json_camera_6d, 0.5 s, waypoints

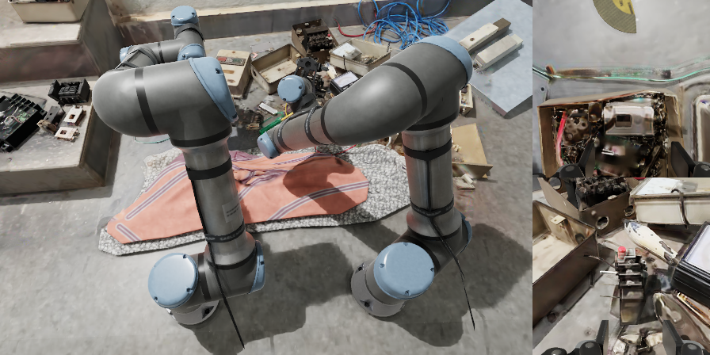R 163 -325 1172, 31 -25 92, 92 33 -22, 49. L -229 -300 1160, 1 50 87, 27 -84 47, 68. Camera 942, -2 -50 -87
{"right": {"position": [0.163, -0.325, 1.172], "rotation": [0.253, -0.910, -0.329, 0.917, 0.334, -0.218], "gripper": 0.049}, "left": {"position": [-0.229, -0.300, 1.160], "rotation": [-0.962, -0.232, 0.143, 0.272, -0.837, 0.475], "gripper": 0.068}}

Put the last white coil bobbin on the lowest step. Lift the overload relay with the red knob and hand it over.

{"right": {"position": [0.181, -0.344, 1.235], "rotation": [0.259, -0.908, -0.330, 0.913, 0.341, -0.222], "gripper": 0.050}, "left": {"position": [-0.229, -0.270, 1.209], "rotation": [-0.957, -0.244, 0.156, 0.289, -0.838, 0.463], "gripper": 0.068}}
